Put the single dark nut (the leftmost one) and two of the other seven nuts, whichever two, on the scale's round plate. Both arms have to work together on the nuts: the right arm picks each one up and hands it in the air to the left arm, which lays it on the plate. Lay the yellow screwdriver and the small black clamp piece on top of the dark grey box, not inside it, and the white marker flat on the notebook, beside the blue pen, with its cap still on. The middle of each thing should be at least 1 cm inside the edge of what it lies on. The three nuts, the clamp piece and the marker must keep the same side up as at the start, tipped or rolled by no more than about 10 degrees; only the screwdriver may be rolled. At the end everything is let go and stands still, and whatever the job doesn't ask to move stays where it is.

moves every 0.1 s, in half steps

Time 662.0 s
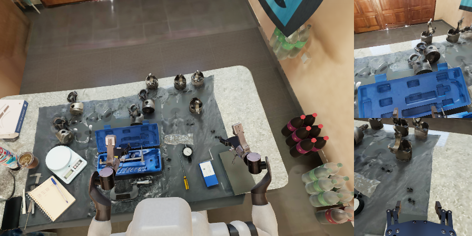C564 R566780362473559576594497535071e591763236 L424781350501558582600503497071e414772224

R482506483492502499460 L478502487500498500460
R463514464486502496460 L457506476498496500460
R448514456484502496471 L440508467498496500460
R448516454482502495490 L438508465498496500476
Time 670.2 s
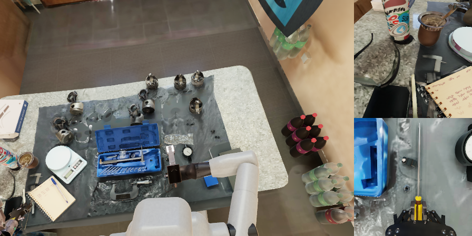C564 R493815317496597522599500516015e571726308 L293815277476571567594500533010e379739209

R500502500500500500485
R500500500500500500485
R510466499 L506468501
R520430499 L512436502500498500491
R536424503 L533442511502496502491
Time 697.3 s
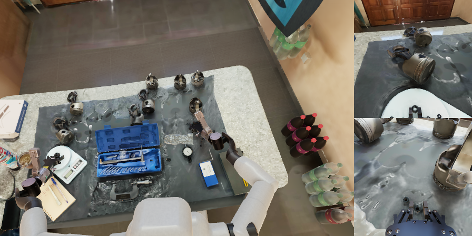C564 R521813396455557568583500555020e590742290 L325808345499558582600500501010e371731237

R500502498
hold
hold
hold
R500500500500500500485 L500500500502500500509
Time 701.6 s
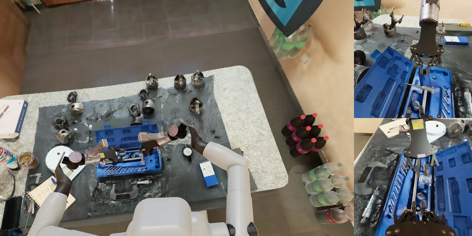C564 R447790342420558482478500597010e561734307 L427794342575558531539499408018e374735244

L540492504502512498500
L542496502502514500500
L546494503502516498500
L532494505502510498500
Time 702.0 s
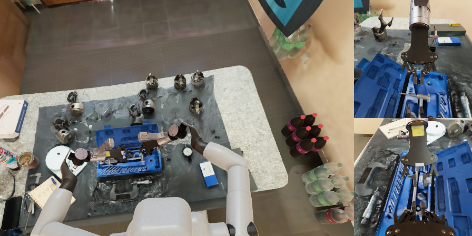C564 R447790342420557482478500598010e562734307 L434794341578558525531499405018e375737248

L525494506502508498500
L524494501502508500500
L524494503502506500500
L520494501500506498500
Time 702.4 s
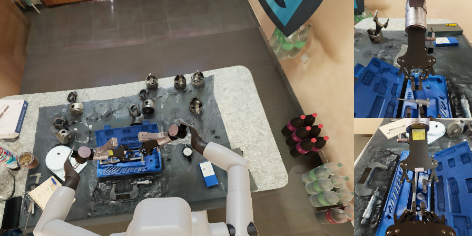C564 R447789342420557482478500598010e562734307 L438794342578558522527500404018e377738250

L520494501500506498500
L518496503502506498500
L518496503502506498500e500492514
L516496502e498488514
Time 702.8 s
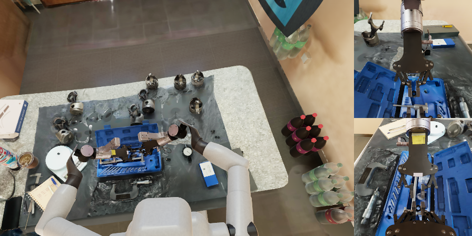C564 R447789342420557482478500598010e562734307 L442794342580557518523499403018e378738253

L506494503
L502494502
L502494502
L502494502
L502494502
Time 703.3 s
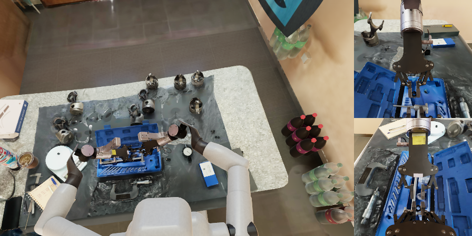C564 R447789342420557482478500598010e562734307 L442794342580558518522500403018e377737253

L502494502
L502496502
hold
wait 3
L512498502
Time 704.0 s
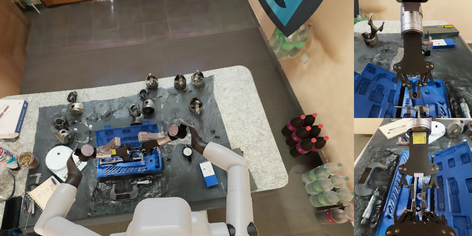C564 R447789342420557482478500598010e562734307 L442793342580557518522500403018e377737253

L522498503
L526498504
L520500503
L514500502
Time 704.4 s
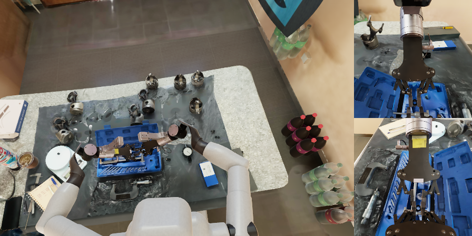C564 R447789342420557482478500598010e562734307 L446793343580557518522500403018e378738254

L514500502
L516500504
L518500505
L514500502e501492510
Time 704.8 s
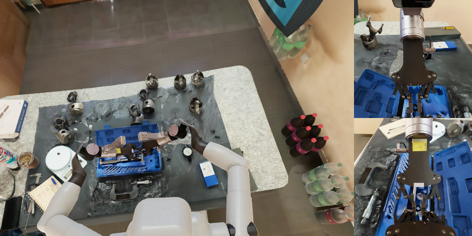C564 R447789342420557482478500598010e562734307 L448793343580557518522500403018e379738255

L508500501e499492508
hold
L500496502500502500488
L500496500500502500488
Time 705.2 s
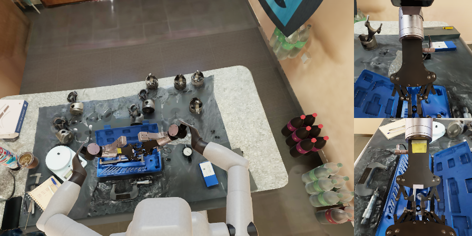C564 R447789342420557482478500598010e562734307 L449793343580558518522499402013e378737256

L502498502502500500493
hold
hold
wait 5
R500502500500500500514
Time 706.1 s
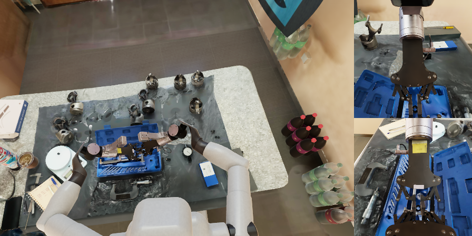C564 R447789342420557482478500598010e562734307 L449793343580558518522500402009e378737256

R500502500500500500513
R500502500500500500510
L502496502
R499502496 L502496502
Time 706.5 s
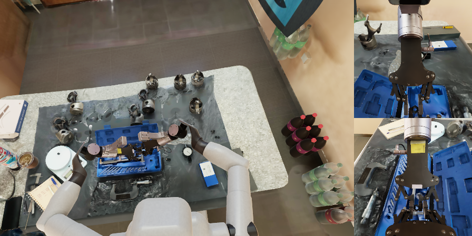C564 R447789343420557482478500598020e562734307 L449794343580558518522500402009e378737255

R499502496 L502496502
R499502496 L502496502
R524498503 L474498496
R551492509 L447498492
R565496528500508500500 L422504497498488502500
R560496535502516500500 L415514498495478503500
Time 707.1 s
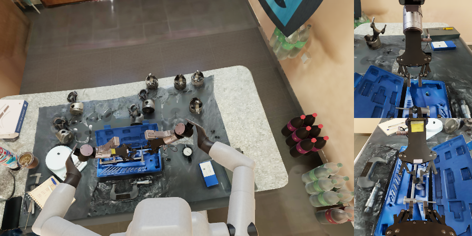C564 R455789345420558483480501598020e567734306 L442791343580556520523501403009e376735253

R557498539502520502500 L416514496497474504500
R557502541500520502500 L418514496497474504500
R558504543500522500500 L418514496497474504500
R556504543500522500500 L420514496497474504500
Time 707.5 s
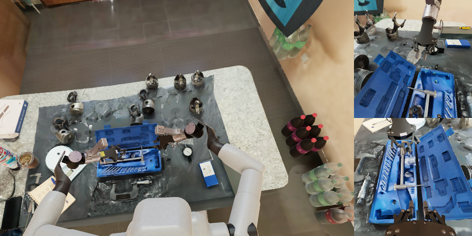C564 R466790353419558495494500600020e577734303 L427791344575556534540501409009e372731245

R557504541500520502500e536512475 L420514494495474503500
R557504541500520502500e534514475 L420514494496474501500
R557506541500522502500 L418514496498474502500
R558504543500522500500 L416516496497474504500
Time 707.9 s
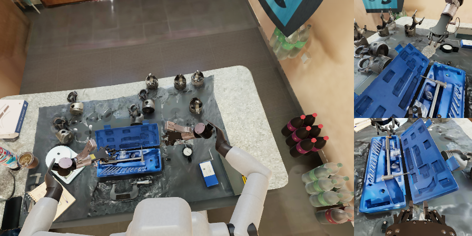C564 R479792362419558508510500599020e584736298 L411792344568555549558501419010e369726238

R559504541500522500500 L414516496495474503500
R558504543502522500500 L416514494495474503500
R557506541500522500500 L416514494495472503500
R557506541500522502500 L416514494495472503504
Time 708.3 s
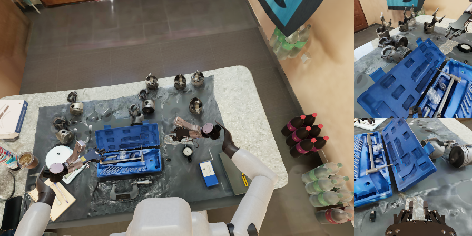C564 R489794369421558519524500597020e588736295 L398792345559556559570500429010e368722234

R558506543500522502500 L416514494495474503500
R560510543502524500500 L416514494497474504500
R558510543502522500500 L416514494497474504500
R557514539500520502500 L416514492495474503500
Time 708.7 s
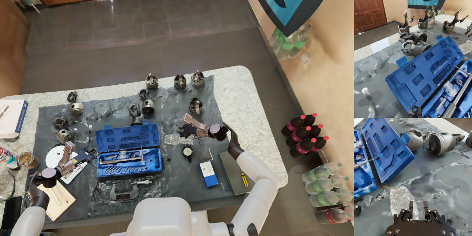C564 R502797378425558532540500592020e592736291 L382792345546556569583500445010e367718231

R556516543502520502500e504516484 L414516494495474503500
R556520543502520500500e502518486 L414518494495474503500
R553524540500524502500 L416520494498474502500
R551526540502524502500 L418520492498474502500
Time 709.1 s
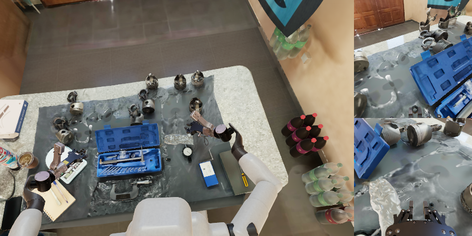C564 R513802386431558543553500585020e593739289 L367794346533556576592500461010e367717230

R546532533502522500500 L418524492495474503500
R540538530500520500500 L418524492495474503500
R520522517500510502500 L420528493496472501500
R505504509 L422530493496474501500
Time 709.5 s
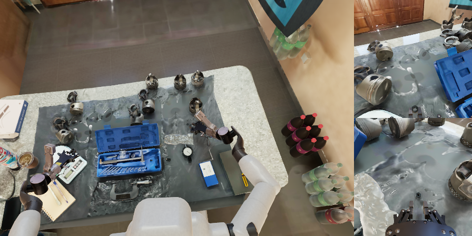C564 R519809389436559550562500579020e591742288 L352797347518556581598500478010e367718230

R499492506 L451524491496484501500e505520497
R499492506 L457520492496486501500e505520497
R499492506 L453522491496484501500
R499492506 L449524491496484501500
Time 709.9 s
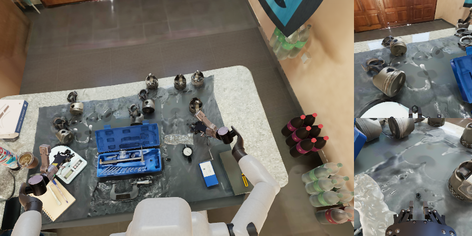C564 R519809390436558550562500579020e591742288 L344799347509557582599500489010e368721230

R499494504 L467518493498490500500
R500496502 L473514494498492502500
L473512494498490502500
L471512494498490502500
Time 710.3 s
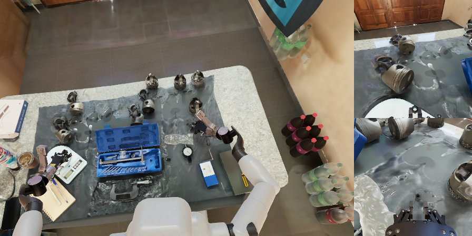C564 R519808390436558550562500579020e591742288 L339800347504556583600500495010e368723231

L475512492496494501500
L477512493496494501500
L479510493498494502500
L479512493498494500500
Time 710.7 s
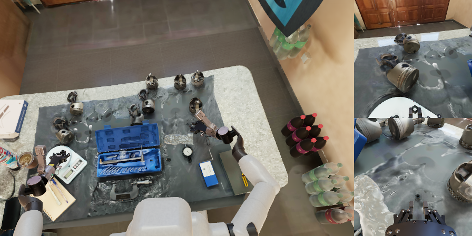C564 R519808390436558550562500579020e591742288 L336801347501556583600500499010e368724231

L479512493498494502500
L485510494
L491508493
L491508493
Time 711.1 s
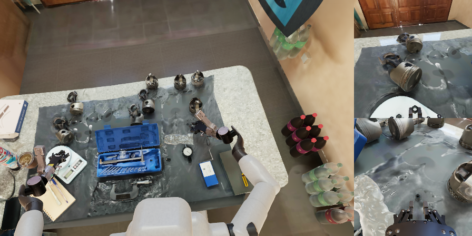C564 R519808390436558550562500579020e591742288 L335802347500556583600500500010e369725232

L491508493
L493508493
L493506493
L495506493
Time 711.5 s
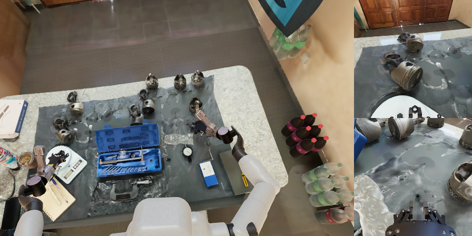C564 R519808390436558550562500579020e591742288 L334802346499557582600500501010e369725232

L497504495
L499504496
L498502498
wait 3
R488506510 L498510500
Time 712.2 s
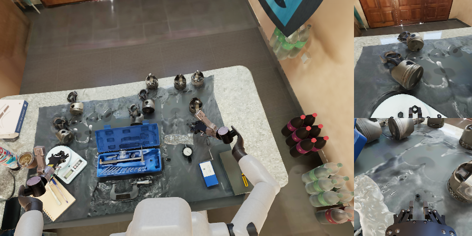C564 R519808391436558551562500578020e591742289 L334803346499557582600501501010e369725232

R479512517 L498518498
R475514517 L504520501
R484512510 L504512503
R489512508 L503508505
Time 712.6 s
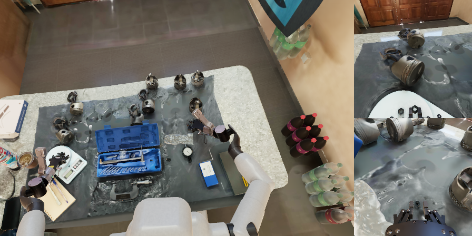C564 R516809393436557551562500578020e587743291 L333806345499558582600501501010e369727232

R491514507 L503506505
R489514505 L503506505
R491512505 L504504503
R493514503 L504502503
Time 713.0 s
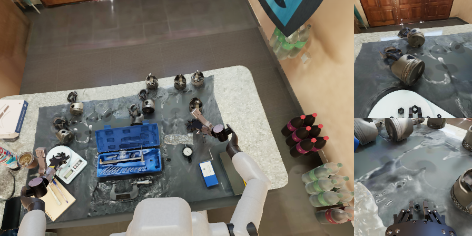C564 R514811395436557551562500578020e583744293 L333807345499558582600501501010e370728233

R493516503 L504500503
R496516501 L504500503
R496510499 L504500503
R500506498 L504500503
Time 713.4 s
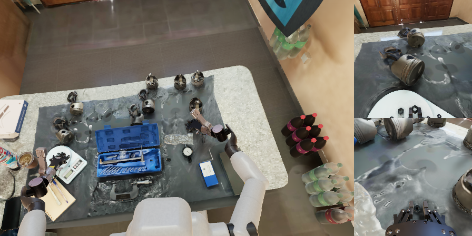C564 R513813396436557551562500578020e582744293 L333807345499557582600501501010e370728233

R500504498
R500504498
R500504498
R500504498
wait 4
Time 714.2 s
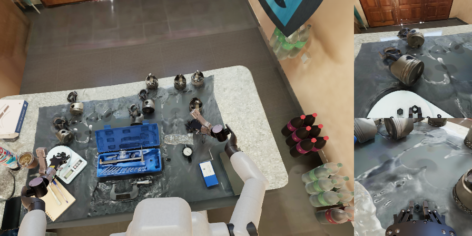C564 R513814395436558550562500578020e582744293 L334807346499557582600501501010e370728233

R500500500500500500485 L500500500500500498514
R500500500500500500485 L500500500500500498510
R500500500500500500491 L498500500500500500506
hold
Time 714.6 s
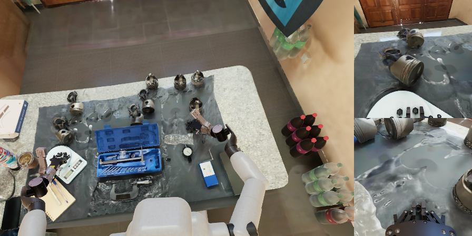C564 R513814395436558550562500578011e582744293 L334807346500557582600500501019e370728233

hold
hold
R478472483 L511468492498502500500
R458444468 L522436485498506500500
R451434461502494502490 L532438486500510502500
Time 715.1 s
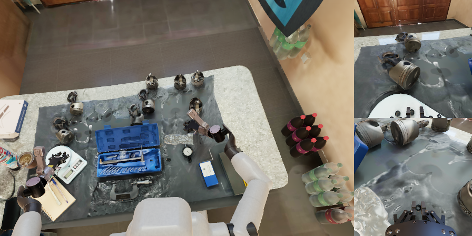C564 R509809393436558551562500578011e585743292 L336801345501557582600499499019e368722230

R459440464500490500490 L540464492500510502500
R464448469500490500490 L543476496500508500500
R460448470502488500490 L553480498500514500500
R456456467500488500490 L565486497498524500500
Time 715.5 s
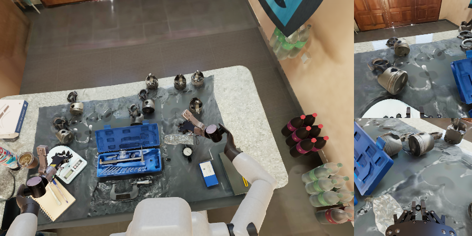C564 R500797385432557545555499584011e589741291 L346794344509557582599500489019e366714228

R451466463500484500490 L573492496498528500500
R447474458500480500490 L569494498500528500500
R446484454498476500490 L571496500500528500500
R442486453498474500490e482504512 L570496502500528500500
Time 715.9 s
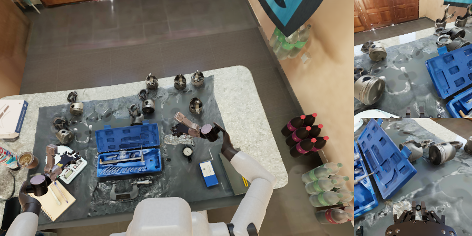C564 R489792376426558534542500591011e588739293 L360794343525558578595500470019e366714228

R444492455500474500490e478506511 L575498501500526500500
R442494457500476502490 L573498500500524498500
R444496457500476500490 L575498501500526498500
R444496457500476500490 L575498501502526500500
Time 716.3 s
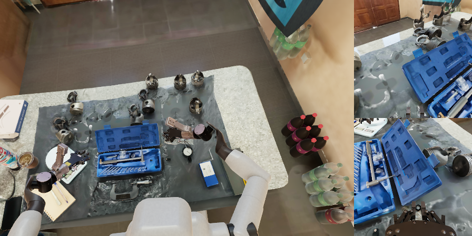C564 R479791368421558522527500596011e584740295 L373794343537558573589500455019e367715229

R444494457500476500490 L575498501502526498500
R444496457500476500490 L575498501500526498500
R444494457502476500490 L572496502500526498500
R444496457500478500490 L575496501500526498500
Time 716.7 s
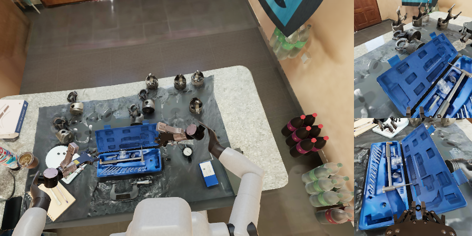C564 R466791358419558506507500600011e577739299 L389794343551558564578500437019e367720231

R442496455500478500490 L575498501500524500500
R442496455500476500490 L575498501500524500500
R444496457500476500490 L575496501500526498500
R443496459500476500490e450506513 L575496501500526498500e512538518
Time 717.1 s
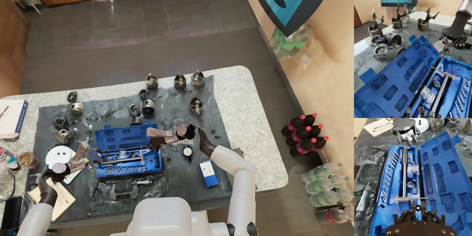C564 R455790348419558492490500600011e568739303 L404794342562558553565500424019e369725234

R445496458500476500490e448506511 L572496502502526498500
R443494459500478502490 L572494502502524498500
R467496479500488502490 L572496502500524498500
R489498494 L573496500500526498500
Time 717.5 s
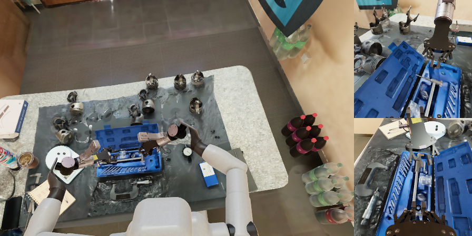C564 R446790342420557482478500598011e560739304 L418793342571558541550500414019e371731239

L573496500500526500500
L570496502500524500500
L544496502500514498500
L536498501500512498500
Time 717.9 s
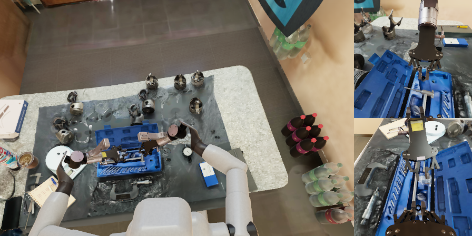C564 R447790342420557482478500598011e560739304 L429793342576557531538500407019e374736245

L536500499500516500500
L544498500502516500500
L528498502502510500500
L522498499500508500500
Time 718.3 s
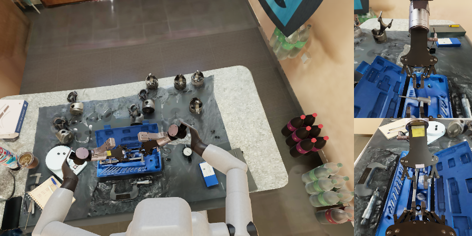C564 R447790342420557482478500598011e560739304 L436793342578558524529500404019e376738249

L520498499500508500500
L520500499500508500500
L516500498500506500500
L516500500500506500500
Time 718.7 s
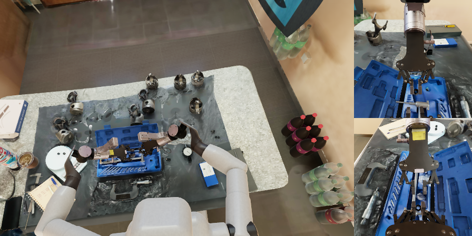C564 R447790342420557482478500598011e560739304 L440793342579558520525500403019e377738251

L516500498
L516500500500506500500e500490514
L512500498e498486514
hold
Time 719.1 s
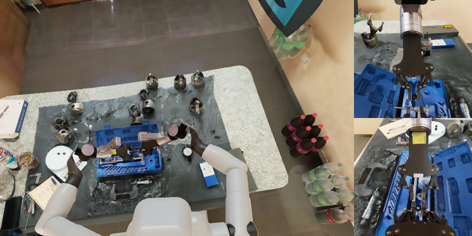C564 R447790342420557482478500598011e560739304 L442793342580558518522500402019e378738253

hold
hold
hold
L510500503
L518500505
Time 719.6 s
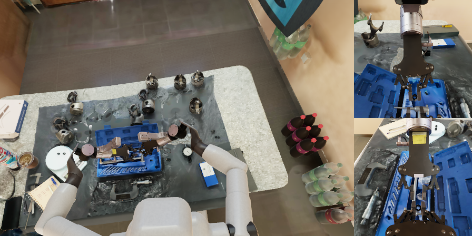C564 R447790342420557482478500598011e560739304 L443793342580558518522500402019e378737254

L522502503
L520502503
L514502502
L514500502
